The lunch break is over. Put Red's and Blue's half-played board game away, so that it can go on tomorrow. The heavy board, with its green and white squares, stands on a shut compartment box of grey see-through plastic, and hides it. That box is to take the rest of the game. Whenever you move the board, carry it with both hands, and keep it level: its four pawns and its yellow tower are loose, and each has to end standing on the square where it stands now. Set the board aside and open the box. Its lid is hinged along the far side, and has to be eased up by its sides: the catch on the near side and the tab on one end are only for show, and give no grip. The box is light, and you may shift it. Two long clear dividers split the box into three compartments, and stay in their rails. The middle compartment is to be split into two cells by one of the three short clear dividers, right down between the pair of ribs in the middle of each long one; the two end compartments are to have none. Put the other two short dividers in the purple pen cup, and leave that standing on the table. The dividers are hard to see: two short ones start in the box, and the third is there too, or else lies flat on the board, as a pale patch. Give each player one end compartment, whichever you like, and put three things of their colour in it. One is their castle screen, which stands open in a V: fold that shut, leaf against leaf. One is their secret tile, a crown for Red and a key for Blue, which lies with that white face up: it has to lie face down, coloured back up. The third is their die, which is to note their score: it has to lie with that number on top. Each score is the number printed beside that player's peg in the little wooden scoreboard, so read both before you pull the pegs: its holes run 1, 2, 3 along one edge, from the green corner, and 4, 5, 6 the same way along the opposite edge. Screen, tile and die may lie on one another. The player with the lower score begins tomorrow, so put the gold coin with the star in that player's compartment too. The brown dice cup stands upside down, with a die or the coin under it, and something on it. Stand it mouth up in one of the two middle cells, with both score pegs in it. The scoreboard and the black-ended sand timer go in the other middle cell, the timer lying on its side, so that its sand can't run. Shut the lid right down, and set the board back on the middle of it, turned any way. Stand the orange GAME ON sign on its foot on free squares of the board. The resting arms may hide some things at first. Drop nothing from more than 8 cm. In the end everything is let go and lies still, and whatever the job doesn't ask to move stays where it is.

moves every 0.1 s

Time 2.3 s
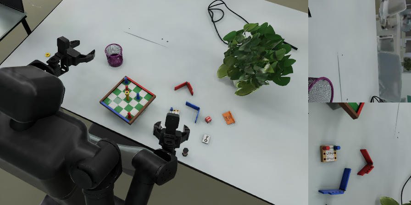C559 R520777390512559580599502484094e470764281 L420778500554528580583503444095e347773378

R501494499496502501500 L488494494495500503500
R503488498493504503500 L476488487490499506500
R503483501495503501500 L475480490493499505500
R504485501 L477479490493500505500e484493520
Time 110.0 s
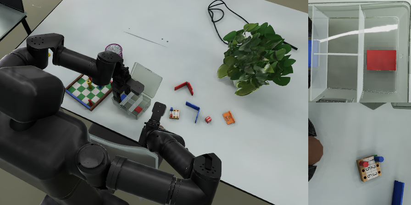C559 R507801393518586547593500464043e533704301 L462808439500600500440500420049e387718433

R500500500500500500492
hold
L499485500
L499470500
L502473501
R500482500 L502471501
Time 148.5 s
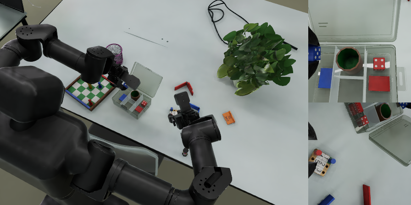C559 R523788407472576559591500542032e531705294 L467789446518595524443530423022e382710437

R503500500 Le502495500
Le502495500
L502498501
hold
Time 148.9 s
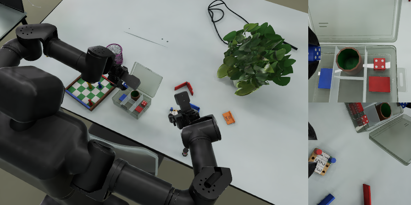C559 R524788407473576559591500542032e531705294 L467789446518595524444530423022e383709437

hold
hold
hold
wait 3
R497508505500500500488 L500511500
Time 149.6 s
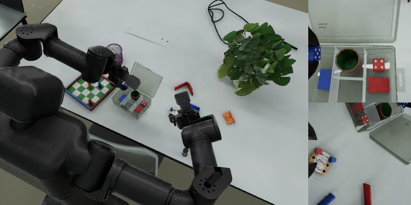C559 R524789407473576559591500542031e531706295 L467789446519595525444531423022e383709437

R495515510500500500488 L501522500500499500490
R495512508500500500491 L499519499
R497511506 L499516498
R497512508500501500500 L500515500
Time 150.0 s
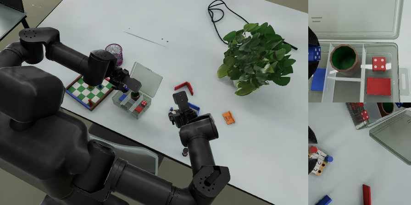C559 R523793411473576559591499542021e531711298 L468796446518595525444531423022e384713436

R494514507 L499518498
R497508503 L499511499
R498507502 L499508499
R499508502 L500508500
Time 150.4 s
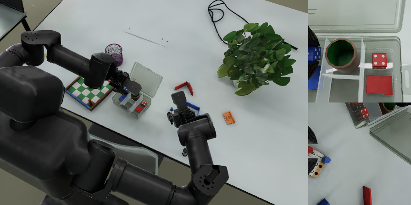C559 R521797413473576559591500542021e531714299 L467800446518595525444531423022e384716435

R498509502 L499510500
R499508501 L499509499
R498507501 L500507499
R498507502 L500507499e503499499
